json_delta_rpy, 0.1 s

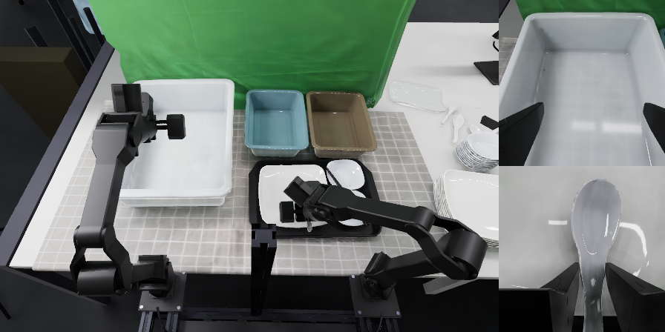R 209 -128 46, 40 1 -92, 3 -100 1, 19. L 354 309 291, 75 3 -66, 4 -100 0, 86. Camera -176 49 863, 57 0 -82, 0 -100 0

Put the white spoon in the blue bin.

{"right": {"position": {"x": 19.4, "y": 1.3, "z": 15.5}, "rotation": {"roll": 0.1, "pitch": -0.7, "yaw": 1.4}, "grip": 0.00}}
